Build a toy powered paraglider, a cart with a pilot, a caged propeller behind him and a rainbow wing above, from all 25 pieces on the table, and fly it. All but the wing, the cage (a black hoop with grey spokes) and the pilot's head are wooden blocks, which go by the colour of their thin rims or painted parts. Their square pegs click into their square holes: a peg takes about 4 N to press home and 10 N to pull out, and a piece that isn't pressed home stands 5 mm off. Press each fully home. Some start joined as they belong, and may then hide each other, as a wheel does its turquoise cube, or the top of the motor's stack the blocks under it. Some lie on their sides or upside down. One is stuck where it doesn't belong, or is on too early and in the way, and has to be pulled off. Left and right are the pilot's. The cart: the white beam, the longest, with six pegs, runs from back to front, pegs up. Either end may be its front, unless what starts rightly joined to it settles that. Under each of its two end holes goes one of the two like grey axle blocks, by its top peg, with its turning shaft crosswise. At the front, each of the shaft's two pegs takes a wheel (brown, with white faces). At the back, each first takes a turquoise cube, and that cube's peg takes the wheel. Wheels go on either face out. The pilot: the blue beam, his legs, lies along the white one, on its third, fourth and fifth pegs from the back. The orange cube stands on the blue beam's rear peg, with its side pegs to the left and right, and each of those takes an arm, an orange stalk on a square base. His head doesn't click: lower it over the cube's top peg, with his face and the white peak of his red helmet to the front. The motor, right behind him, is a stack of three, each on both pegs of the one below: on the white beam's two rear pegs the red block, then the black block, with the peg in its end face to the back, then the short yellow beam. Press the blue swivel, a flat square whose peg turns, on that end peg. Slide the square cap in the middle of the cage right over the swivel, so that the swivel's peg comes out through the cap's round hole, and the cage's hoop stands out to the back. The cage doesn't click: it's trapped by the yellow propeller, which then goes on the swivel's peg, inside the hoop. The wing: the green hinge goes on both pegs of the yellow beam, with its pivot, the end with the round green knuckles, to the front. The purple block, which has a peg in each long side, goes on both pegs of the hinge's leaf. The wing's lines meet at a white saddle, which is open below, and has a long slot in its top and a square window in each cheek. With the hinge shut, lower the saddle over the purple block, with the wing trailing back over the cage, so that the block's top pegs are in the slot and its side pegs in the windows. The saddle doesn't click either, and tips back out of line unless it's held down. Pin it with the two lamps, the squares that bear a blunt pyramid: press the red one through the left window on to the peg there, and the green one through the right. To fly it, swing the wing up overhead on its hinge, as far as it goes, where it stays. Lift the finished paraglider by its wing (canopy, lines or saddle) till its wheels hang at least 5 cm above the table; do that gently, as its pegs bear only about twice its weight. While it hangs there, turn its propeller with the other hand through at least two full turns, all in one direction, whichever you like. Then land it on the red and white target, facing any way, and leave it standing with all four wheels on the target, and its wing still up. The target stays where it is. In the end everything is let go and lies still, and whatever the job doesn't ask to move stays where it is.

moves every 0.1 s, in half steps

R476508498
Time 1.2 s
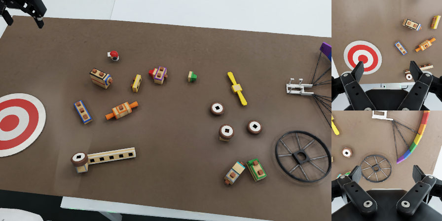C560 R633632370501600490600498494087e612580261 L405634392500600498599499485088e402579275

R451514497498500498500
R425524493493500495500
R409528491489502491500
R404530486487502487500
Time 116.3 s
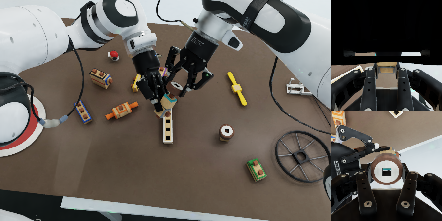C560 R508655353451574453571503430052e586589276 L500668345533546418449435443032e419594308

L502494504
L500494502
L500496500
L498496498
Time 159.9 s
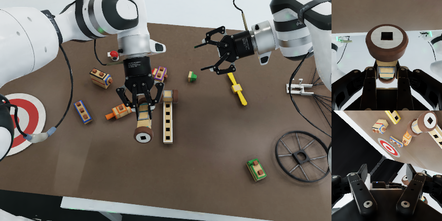C560 R526662388408538496529562427069e591590281 L487667336511562422599485502032e419587296

R502494496 L513542493531542487490
R502494496 L516542494529542487490
R500496496 L518540496527544487490
R500496496 L518540498527546489490
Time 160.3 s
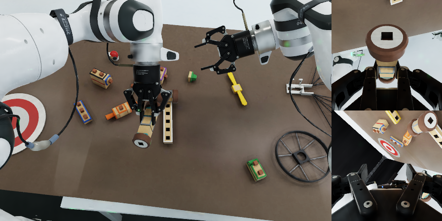C560 R527662388408538496529562427069e592590281 L489671335500571430596481480032e421587294

R500496496 L520538500525546489490
R500496496 L522538502525548491490
R500496496 L522538504523548492490
R500496496 L525538506521548494490
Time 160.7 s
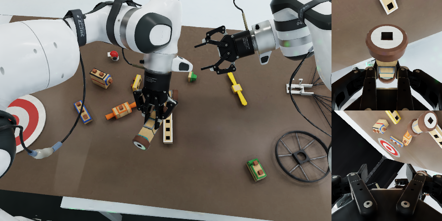C560 R527662388408538496529562427069e592590281 L492677335485581443585482452032e423587292

R500496496 L525538506518550494490
R500496496 L527538507518550496490
R500496496 L529540509516552496490
R502498496 L531544511514552499490
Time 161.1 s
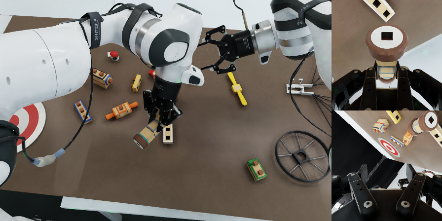C560 R526662388408538496529562427069e592590281 L494679336475586455572486432032e425587290

R502500496 L533546513512552501490
R502502496 L534548515510552503490
R502502496 L536546515509552505490
L538544516507552505490
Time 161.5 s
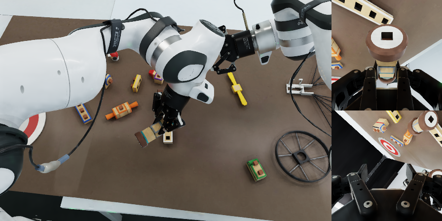C560 R527661388408538496529562427069e592590281 L496684337463588470551493414032e429588290

L542542516507552507490
L542542518507552507490
L542544518505552510490
L542544516503550512490
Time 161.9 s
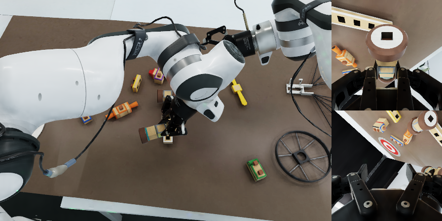C560 R527661387407538496529562427069e592589280 L499689338452587488523500403032e434590291

L540548516501546512490
L538548514501542512490
L531544513499532508490
L527542511498520504490
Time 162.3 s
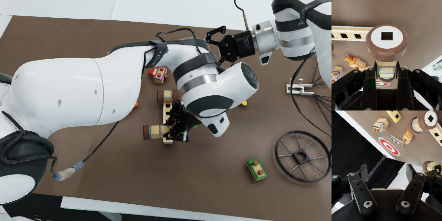C560 R527661387407538496529562427069e592589280 L502694339445584500502502400032e438593292

L523536510498510502490
L519534510
L519534508
L519536506
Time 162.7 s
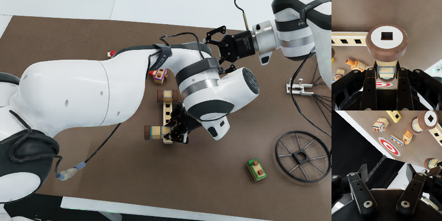C560 R527661387407538496529562427069e592589280 L502697340445583502500502400032e439594293

L517536506
L517530504
L515526505
L515520505
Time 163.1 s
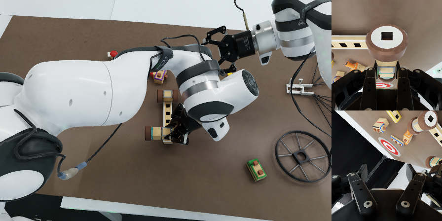C560 R527661388408538496529562427069e592589280 L502698340445583502499501400032e440595293

L515518505
L515518505
L515518505
L513516505
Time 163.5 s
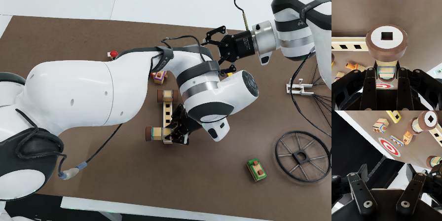C560 R527661388408538496529562427069e592589280 L503700340445583502499501400032e440595294

L510512503
L508506503
L504500504
L502496502
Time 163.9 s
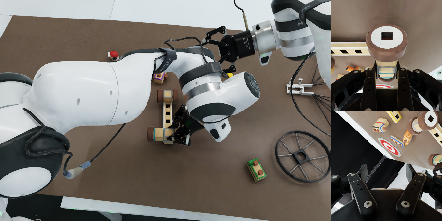C560 R527661388408538496529562427069e592589280 L504701341445583501499501400032e442596295

L498496500
L496496498
L496496496
L496498496
L496496496
L496498496
L496498498
L496498498
L496498498
L496498498
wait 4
L496500498
L496504498498498500490
L496504498
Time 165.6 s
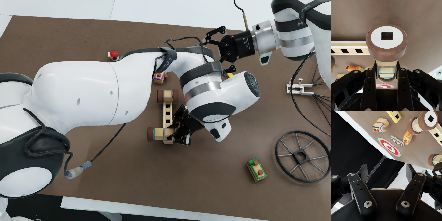C560 R527661388408538496529562427069e592589280 L504701341445583501499501400032e442597295

L496504498
L498506498
L500506496
L500506496
L502504498
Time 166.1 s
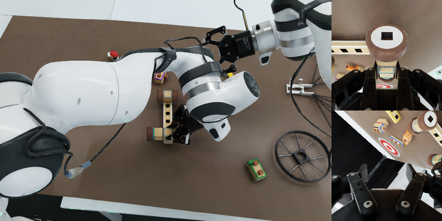C560 R527661388408538496529562427069e592589280 L504701341444583501500501400032e442597295

L502504498
L502504498
L502504498
L502506498
L504506498
L504506500
L504506500
L504506502
L504506502
L504506500
L504506500
L502506500
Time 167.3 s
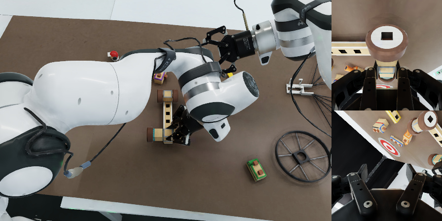C560 R527661388408538496529562427069e592589280 L504702340444583500500501400032e442597295

L502504500
hold
L502504500
hold
hold
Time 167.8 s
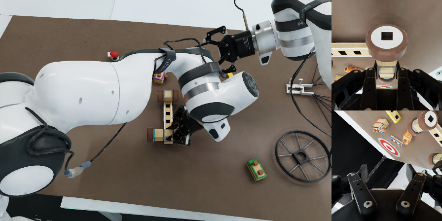C560 R527661388408538496529562427069e592589280 L504703340445583500500500400032e442597295

hold
L500504500
L500506500
L500506500
L500506500
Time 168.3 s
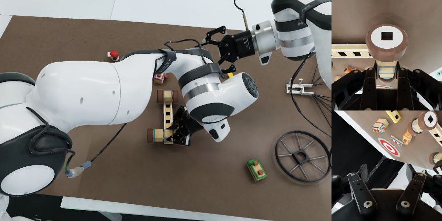C560 R527661388408538496529562427069e592589280 L504703340445583500500500400032e442597296

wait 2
L498508500
L498514500
L498522498
L498526498
L498530498
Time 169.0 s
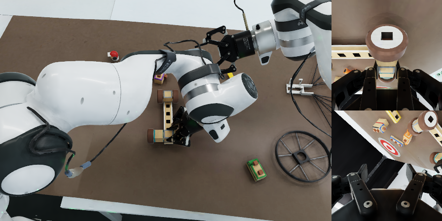C560 R527661388408538496529562427069e592589280 L504705340445583500501500400032e442597296

L498534498
L498536498
L496542498498502502490
L496548498
L496554496
L496554498
L496554498
L496554498
L496554498
L496554498
L496554498
L498526500
L500500502
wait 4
R522490502 L498478504498502500490
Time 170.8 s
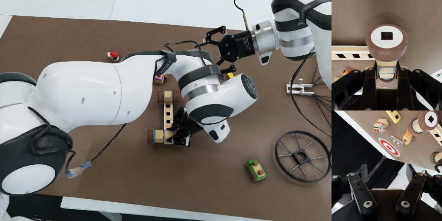C560 R527661388408538496529562427069e592589280 L504705340445584500501501400032e442597296

R542482502 L496454504498500498490
R569470503 L491440513497492488490
R585460502 L486428520494486479490
R572464501 L480432520496486478490
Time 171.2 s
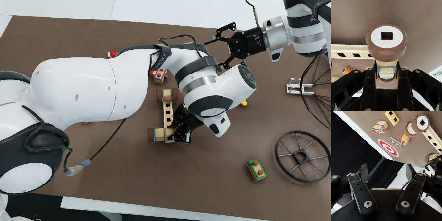C560 R536658389408540496530562427069e594589280 L505701342449586495506497400032e440596296

R540476498 L475430527497482470490
R506492495 L471434527497478466490
R489502495 L467436527496474460490
R487504495 L461436534496472458490
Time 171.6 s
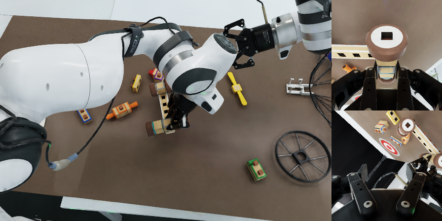C560 R539656389408539497529562427069e596588279 L504694346463592486516492402032e433592295

R492504497 L459436536496470458490
R494504499 L461438536498470458490
R496504498 L465438536498472458490
R496504498 L471440535500472456490
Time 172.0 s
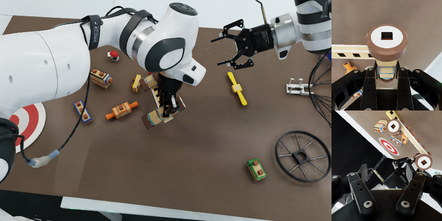C560 R538656388408539496529562427069e596588279 L500686354489597476531481407032e424586290

R496504498 L475440535500474456490
L480440536500474456490
R502504502 L484440536500474456490
R504504502 L488442537500474456490
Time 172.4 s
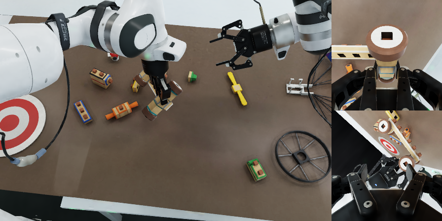C560 R538656388408539495529562427069e596588279 L499679361515595473539469413032e418584287

R504504504 L496442537500476456490
R502502502 L500442536500476456490
L507440533499476454490
L511440533499476454490
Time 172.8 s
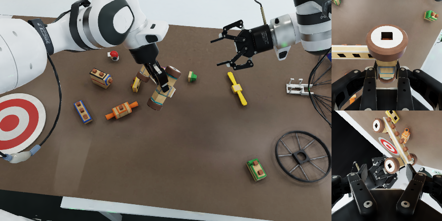C560 R538657388408538496529562427069e596588279 L501673367537589472541458419032e415583286

L517442530497478454490
L521442528497478454490
L527444525497480454490
L533446525497480454490
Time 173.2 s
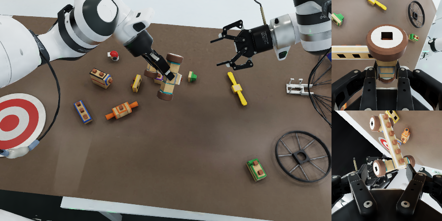C560 R538657388408538496529562427069e596588279 L506664373563573474537442428032e414583286

L536450522497480452490
L540452522497480452490
L544458520497482452490
L546462517495482454490
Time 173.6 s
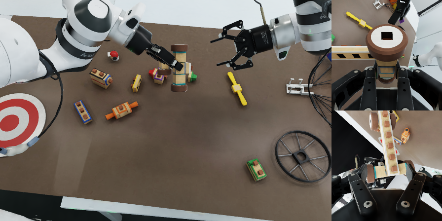C560 R538657388408538496529562427069e596588279 L514657376582554478528430434032e413583287

L531474513499488468490
L529480513499490472490
L529478511499490472490
L531478509499490472490
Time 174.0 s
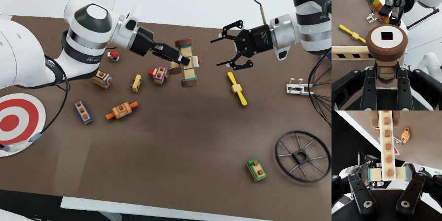C560 R538657388408538496529562427069e596588279 L519655378590539481520425438032e414584289

L524482504500494478490
L522484500500496484490
L520482498501498488490
L520480496503498488490
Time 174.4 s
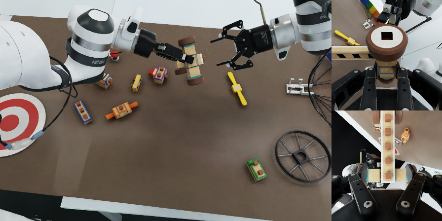C560 R538657388408538496529562427069e596588279 L522654379593532483516422440032e414584291

L520480498503498490490
L522480498503498490490
L518484498503498492490
L514486499503498492490
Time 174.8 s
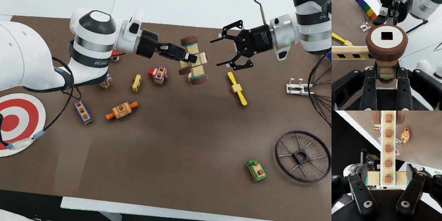C560 R538657388408538496529562427069e596588280 L524653379594529484514421440032e415584291

L510488501503500494490
L508488501504500496490
L506488499504500496490
L506486499506500495490
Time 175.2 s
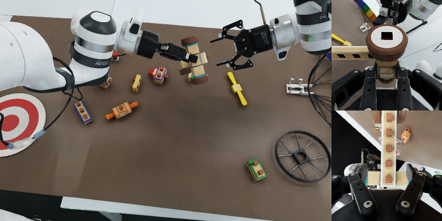C560 R538657388408538496529562427069e596588280 L525653379595528484513421440032e415585291

L506486499
L504490498
L502492498
L500496498
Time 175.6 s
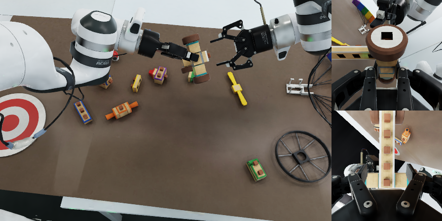C560 R538657388408538496529562427069e596588280 L525652379595527484512422439032e415585291

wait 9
R488508499
R474514499
R464518500
R456522498
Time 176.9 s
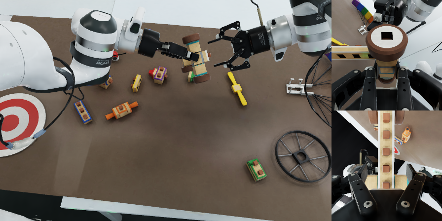C560 R535658388407537495529562427069e595589280 L526651379595527484512422438032e415584291

R458522500
R462518502
R470514503
R476512502
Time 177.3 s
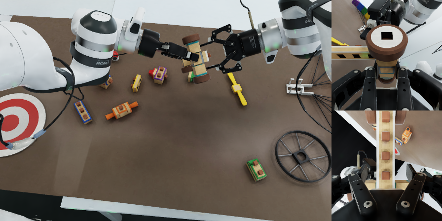C560 R530660387407537495529562427069e593589281 L525651379595527484512422439032e415584291

R478510504
R478510504
R478510504
R484508504
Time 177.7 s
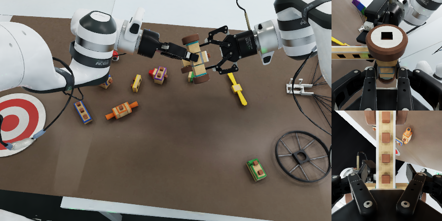C560 R528661388407537495529562427069e592590281 L525651379595527484512422439032e415584291

R490504503
R494502503
R496500504
R496500504
R496500504
R496500504
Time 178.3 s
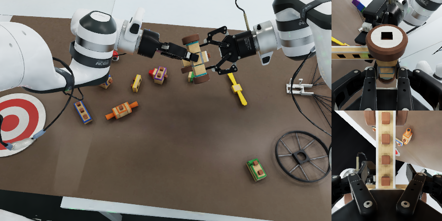C560 R528662388408538495529562427069e592590281 L525651379595527484512422439032e415584291

R494500503
R494498501
R496498498
hold
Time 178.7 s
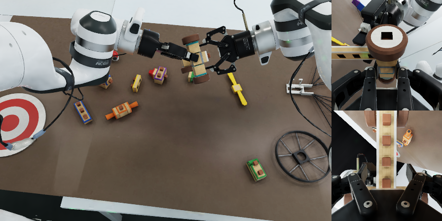C560 R527662388408538496529562427069e592590281 L525651379595527484512422439032e415584291

R502496498
R502496498
R502496498
R502496498498502502460
R502496498498502502460
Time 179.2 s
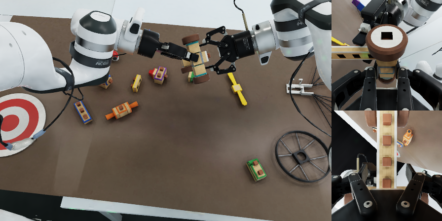C560 R527662388408538496529562427059e592590281 L525651379595527484512422439032e415584291

R502496498498502500460
R502498498498502500460
R502498496498502500465
R502498496498500500468
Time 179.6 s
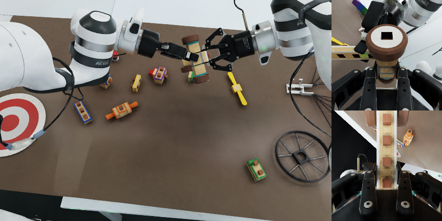C560 R527662388408538496529562427032e592590281 L525651379595527484512422439032e415584291

R502498496498500500468
R502498496498500500468
R502498496
R502498496
R502498496
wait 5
L500500502500500500517
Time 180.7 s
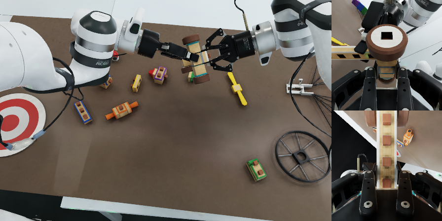C560 R527662388408538496528561426032e592590281 L525651379595527484512422439032e415584291

L500500502500500500517
L500500502500500500517
L500500502500500500511
hold
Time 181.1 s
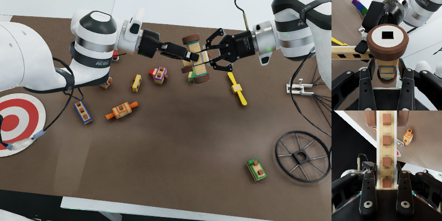C560 R527662388407538496528561426032e592590281 L525651379595527484512422439049e415584291

hold
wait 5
L474494505
L449488509
R518508496502500498490 L423484510496500504500
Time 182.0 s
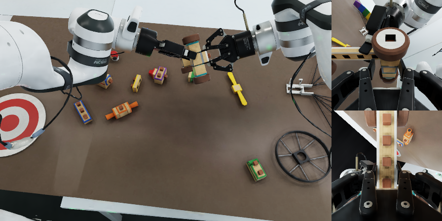C560 R527662388408538496528561426032e592590281 L523650381595527486513422439049e414584290

R533512493504500498490 L404484502493500509500
R541514492506502497490 L407490491491502513500
R540520480517502488490 L403506480484498524500
R535526468528500481490 L401520472477496534500
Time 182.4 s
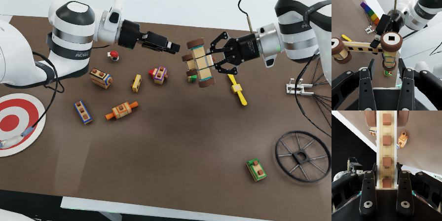C560 R532665386409542496531561428032e593588279 L510648384594531487519420443049e411583287

R521518472526500483490 L425520469481498528500
R500518462530500479490 L422526468479496532500
R487522455534500475490 L416534466476492537500
R488520465528500479490 L431532469481494530500
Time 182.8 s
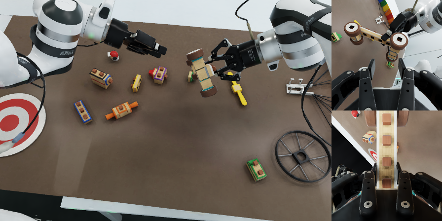C560 R532669381415553502539566436032e597584272 L500650383589543487533418453049e409581283

R480520458530498477490 L423534472479490532506
R480522458534496475490 L414542468478488536506
R487518469528496479490 L429538473483490532506
R480516466530494477490 L423540474483488534500
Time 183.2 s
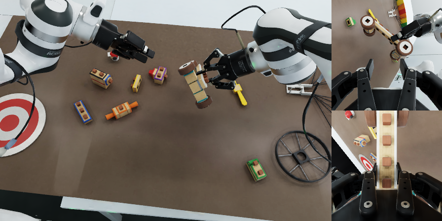C560 R528673376422562508549568445032e600581265 L490654381583554488546419463055e407580279

R478518464531494473490 L417546472480484538500
R485514475526496477490 L431542475483488532500
R479516470528494475490 L425544473483484534505
R477518468527492471490 L417548472484482538505
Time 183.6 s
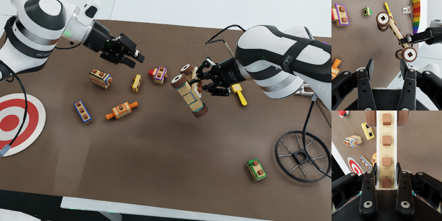C560 R525676371431571513560566455032e601580260 L481659380576564488560424474057e406579276

R486512477522496476490 L429542475487486531505
R477512474521496474490 L423544474485482534500
R475516472523494470490 L417550472484480538500
R482510480520496476490 L429544475487484531500
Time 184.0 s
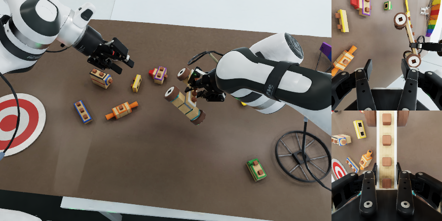C560 R521680366442579518572560466032e602579258 L471664379567574490572432486059e406579273

R474514477522496476490 L425546473487480533500
R473518475523494472490 L417552472488476537500
R482512482518496478490 L431544473489482531500
R474516477517494474490 L427546471489480533500
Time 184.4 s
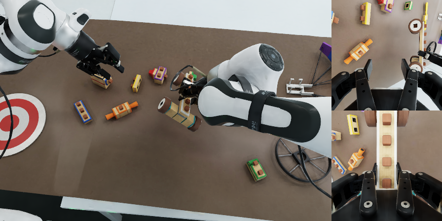C560 R517683362452585523581553473032e601579256 L463668378558581491581441497059e405579270

R474518477519492470490 L421552470490476537500
R480514486516496476490 L433546473491480533500
R474520483516494474490 L429550471491478535500
R472526485517490470490 L421554470492476539500
